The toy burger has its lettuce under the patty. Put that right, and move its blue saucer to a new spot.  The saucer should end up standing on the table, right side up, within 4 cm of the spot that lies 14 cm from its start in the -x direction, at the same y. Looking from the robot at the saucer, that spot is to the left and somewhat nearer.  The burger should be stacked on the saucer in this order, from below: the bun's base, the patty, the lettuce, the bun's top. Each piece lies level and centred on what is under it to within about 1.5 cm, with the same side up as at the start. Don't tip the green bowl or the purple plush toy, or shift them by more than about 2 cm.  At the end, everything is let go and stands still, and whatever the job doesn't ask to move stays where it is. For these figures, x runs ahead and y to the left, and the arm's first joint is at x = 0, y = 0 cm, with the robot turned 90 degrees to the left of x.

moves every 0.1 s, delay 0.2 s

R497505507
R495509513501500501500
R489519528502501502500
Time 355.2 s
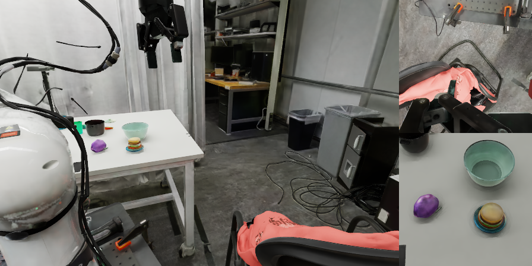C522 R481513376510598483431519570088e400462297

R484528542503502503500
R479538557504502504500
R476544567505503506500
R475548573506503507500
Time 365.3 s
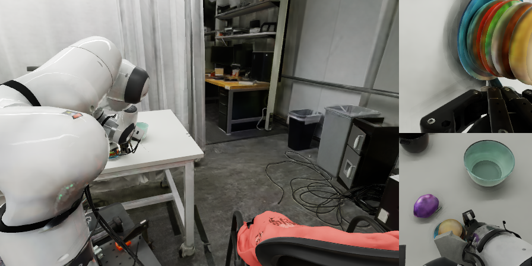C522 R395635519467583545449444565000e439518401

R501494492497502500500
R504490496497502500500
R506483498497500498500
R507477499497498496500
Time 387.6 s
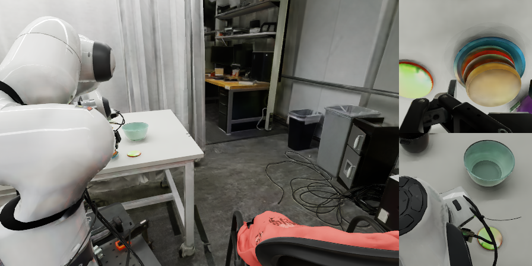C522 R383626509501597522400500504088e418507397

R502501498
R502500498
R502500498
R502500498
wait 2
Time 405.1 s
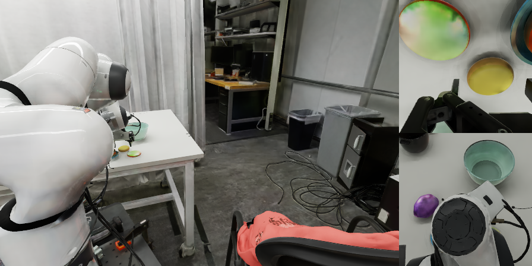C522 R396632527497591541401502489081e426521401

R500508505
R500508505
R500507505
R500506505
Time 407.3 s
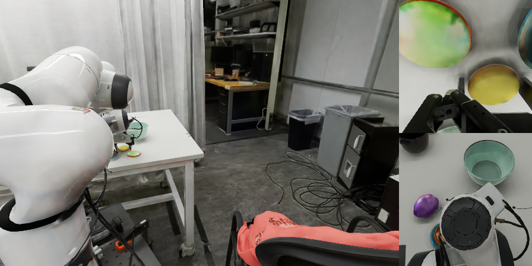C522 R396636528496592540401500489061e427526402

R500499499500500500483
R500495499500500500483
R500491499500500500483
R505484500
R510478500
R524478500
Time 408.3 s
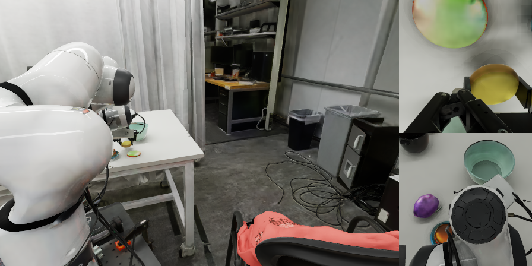C522 R406629532496591541401501489057e431523402

R541497495
R540498496499497501490
R535499496499497501490
R534501496
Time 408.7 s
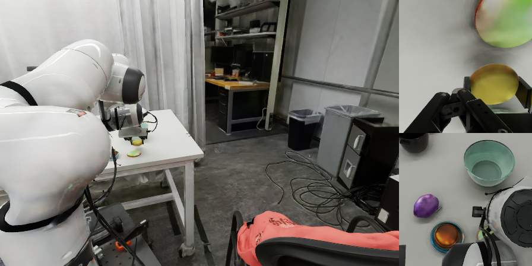C522 R418629532496591541401501487057e438521402

R531503497
R525504497
R520507497
R515509498
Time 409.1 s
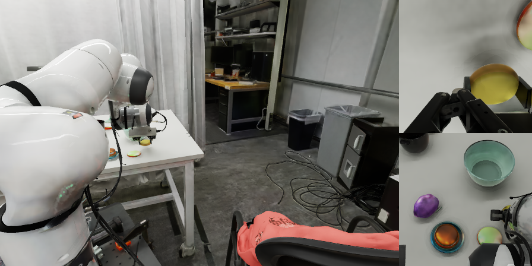C522 R429629532495591540401501486057e443521401

R512511498
R508509499
R505509500
R503510502
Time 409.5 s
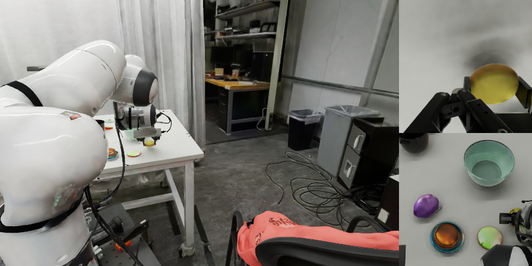C522 R433631531495592539401501485057e445522401

R502510502
R502510503
R502510504
R502508505
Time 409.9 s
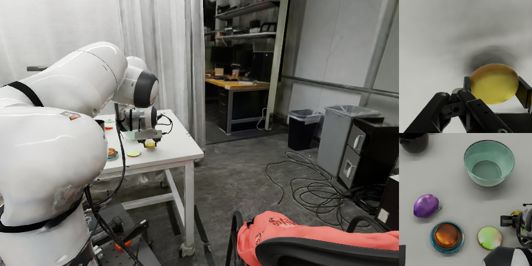C522 R433633530495592538401501485057e446523401

R502507505
R502505505
R501503505
R501502505
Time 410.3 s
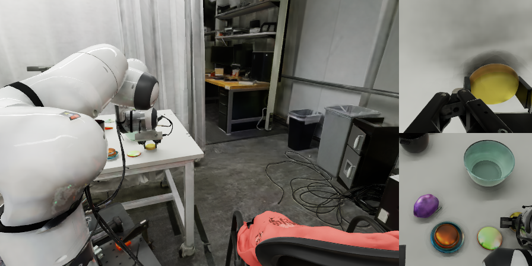C522 R433634530495592538401500485057e446525401

R501502505
R501502505
R501502504
R501501503
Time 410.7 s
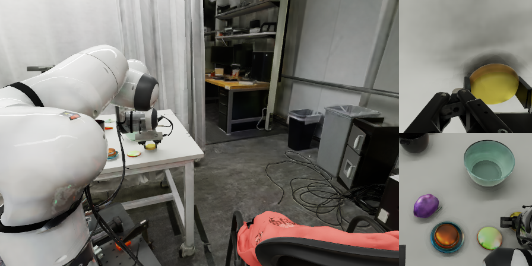C522 R434635531494592539401500485057e446525401

R500500502
hold
hold
hold
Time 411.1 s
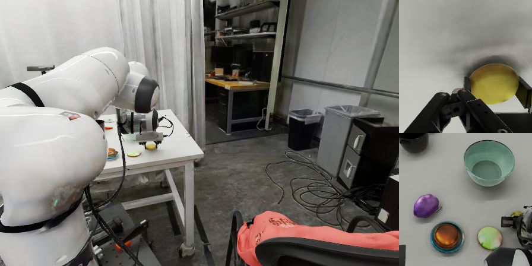C522 R434635532494592540401500485057e446526401

hold
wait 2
R500499499500500499528
R500499499500500499528
R500499499500500499528
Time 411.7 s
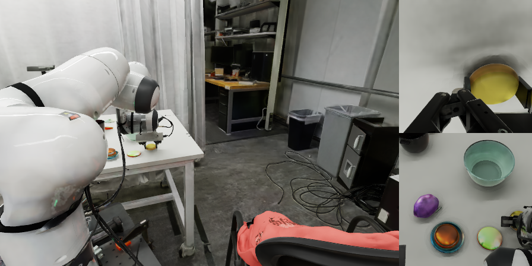C522 R434635532494591540401500485057e446527401

R500500499499500499519
R500498499502500500510
R500496499504500500500
R500495499509500501500
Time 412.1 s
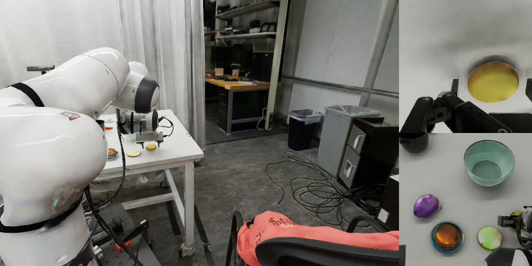C522 R434635532494591540401500485085e446527401

R502495497513500502500
R504497495515500502500
R506498492516501502500
R506498491515501502500
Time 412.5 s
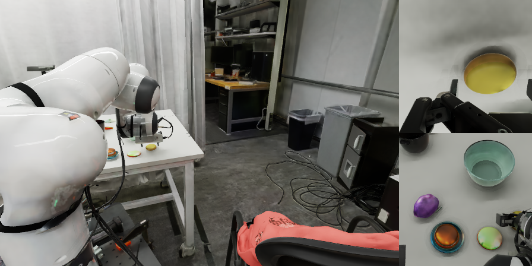C522 R432634535491583555401500484085e447527401

R504499491514501502500
R502500492511501502500
R500502494508501502500
R499503496505501501500
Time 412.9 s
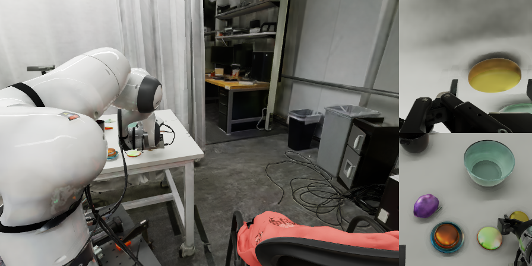C522 R434633534489574567401500484085e448527401

R499503497503501501500
R499502498
R500501498
R500501498
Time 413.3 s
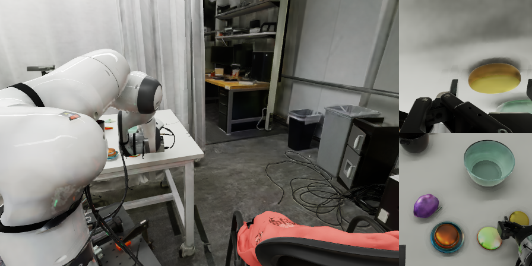C522 R434634533489571569401500484085e448528401

R500502498
R500502498
R500501498
hold
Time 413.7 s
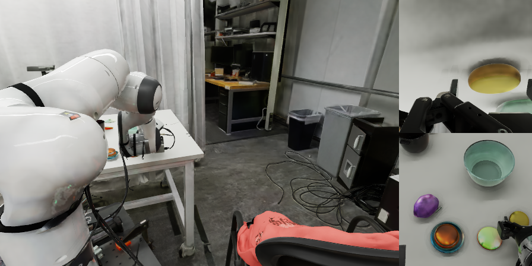C522 R434634533489571570401500485085e448528401

hold
hold
hold
hold
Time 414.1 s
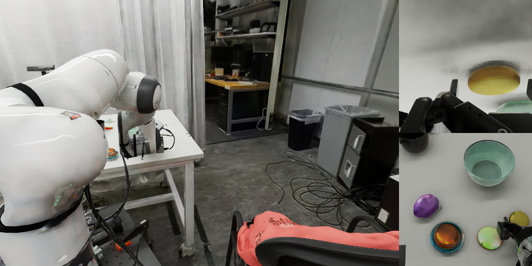C522 R434634533489571570401500485085e447528401

R499500500500500500460
R499501500500500500460
R499500500500500500460
R500500500500500500467
R500500500500500500476
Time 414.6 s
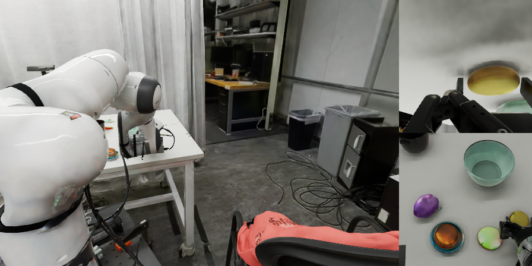C522 R433634533489571569401500485063e447528401

R500501500500500500483
R500501500500500500483
R500500500500500500483
R500497500
R500493500
R500484500
R500475500
R500467499
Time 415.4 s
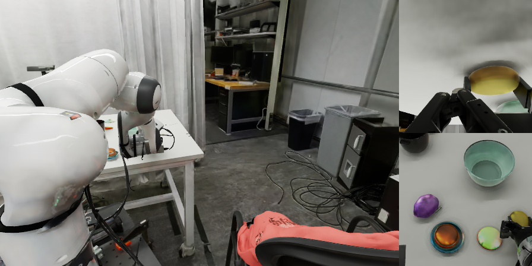C522 R433633533489571570401500485057e447527401

R501463498
R501467496
R502472494
R502483493497500499490
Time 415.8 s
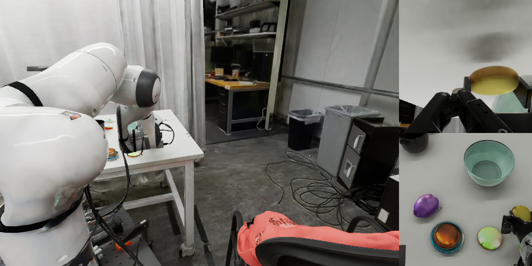C522 R433624535489569571401500485057e447522401

R503491493497501499490
R503497494497501500490
R502499495497501500490
R501499496
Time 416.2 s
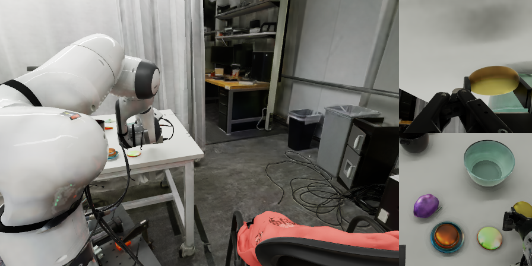C522 R433621534489569571401500485057e447518400

R501498497
R501498498
R501498499
hold
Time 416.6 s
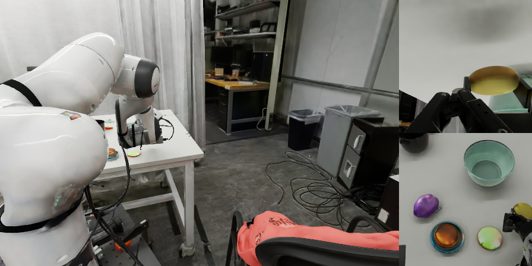C522 R433621533490570570401500485057e447517400

hold
hold
hold
hold
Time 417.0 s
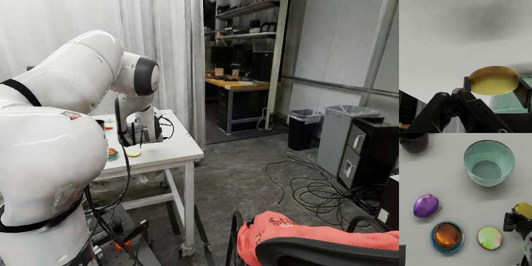C522 R433620533490571570401500485057e447516400

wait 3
R499499501499501502490
R499498501497503505490
R499497500495506509490
R501495501493508512490
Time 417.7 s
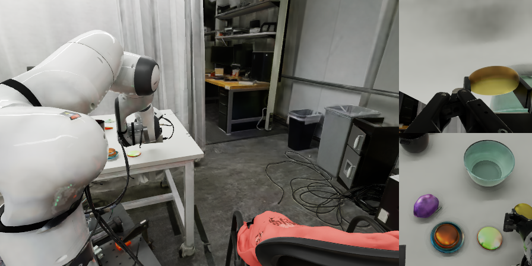C522 R433620533490572569401498487057e448515400

R502493501491511515490
R502491501490513517490
R502491501489515519490
R501492501488516520490
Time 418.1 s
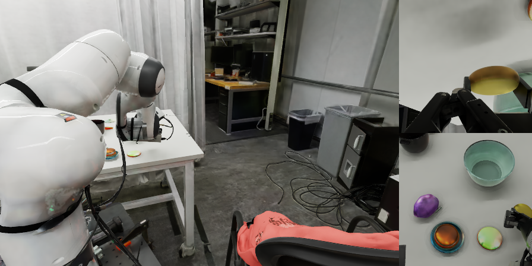C522 R433619532485576563402482499057e453514398

R501493501488516520490
R502494502488516520490
R503495502488517520490
R504496502488517520490
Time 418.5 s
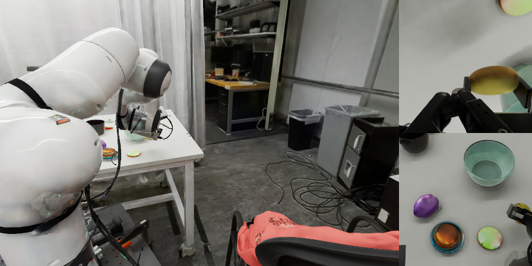C522 R432617531478580556408463516057e457513397

R504498502488517520490
R504499502488517521490
R505502503488518521490
R505504504488518521490
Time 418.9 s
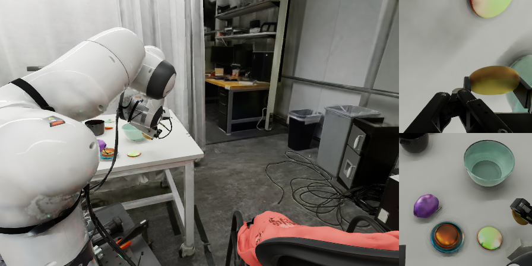C522 R431616530470581550419451533057e460512396

R505507505489518521490
R505509507489518521490
R506510508488518521490
R507510508488519521490
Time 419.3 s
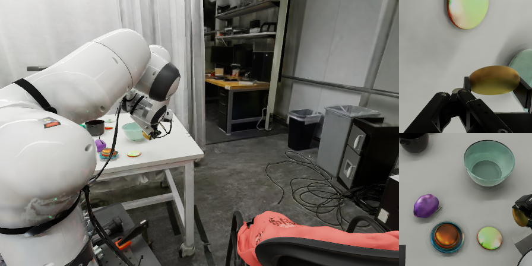C522 R430615528460580545439440552057e463514395

R507510509488519521490
R507510509488519521490
R507510509488519522490
R508510509488519522490
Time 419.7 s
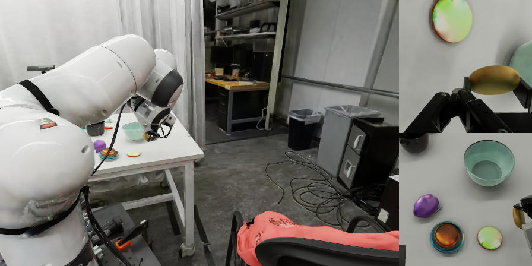C522 R429616528451576542461438568057e466517395

R509510509488519522490
R510511509487519521490
R509511509487519521490
R509511508487519521490
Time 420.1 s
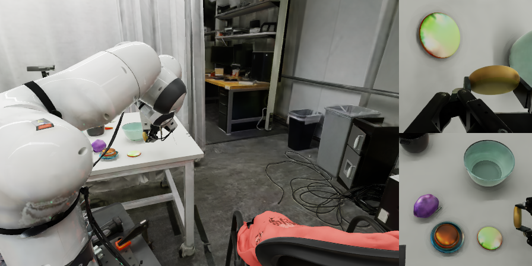C522 R429617528443571542483440578057e468520395

R509511508487519522490
R510512508487519522490
R511512508487519522490
R511512507487519522490
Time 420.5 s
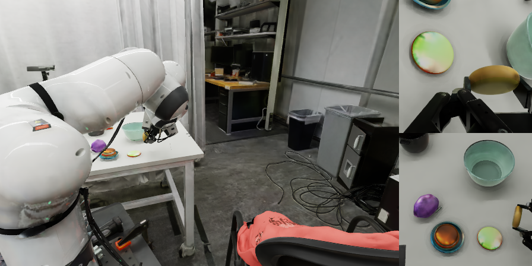C522 R428618528436564543507449586057e470524394

R511513507486519521490
R510513507486519521490
R510513507486519522490
R510514506486519522490
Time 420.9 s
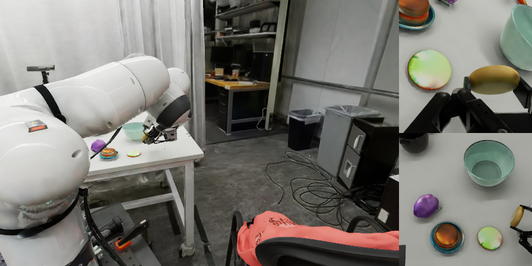C522 R428619528431556546530464588057e472528394

R512515506486518522490
R513516505486518522490
R513516506487517519490
R512516505488515517490
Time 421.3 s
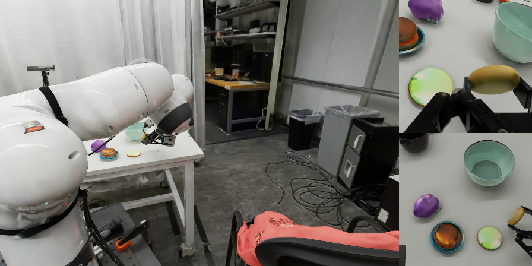C522 R428620528427546551551485585057e474532393

R512517505491512512490
R512518506494509508490
R513518506496507505490
R513518506497506503490
